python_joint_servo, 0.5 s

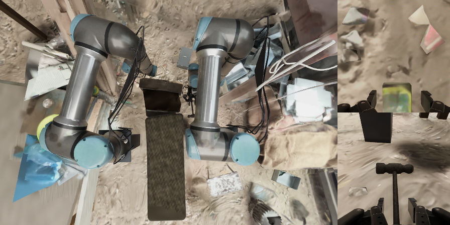R joints 84 -8 104 -141 -97 -7, 275 -197 26, -70 -5 -71, -8 100 0, 44. L joints 71 -8 89 -168 -91 -18, 578 211 17, -6 0 -100, 0 100 0, 74. Camera 77 5 1206, 11 -1 -99, -2 -100 1
right.servo_j([1.473, -0.138, 1.812, -2.464, -1.697, -0.125])
right.gripper.move(0.044)
left.servo_j([1.245, -0.148, 1.557, -2.928, -1.593, -0.321])
left.gripper.move(0.074)

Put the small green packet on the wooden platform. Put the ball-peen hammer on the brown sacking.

right.servo_j([1.470, -0.136, 1.813, -2.465, -1.699, -0.126])
right.gripper.move(0.003)
left.servo_j([1.244, -0.144, 1.554, -2.930, -1.592, -0.320])
left.gripper.move(0.034)
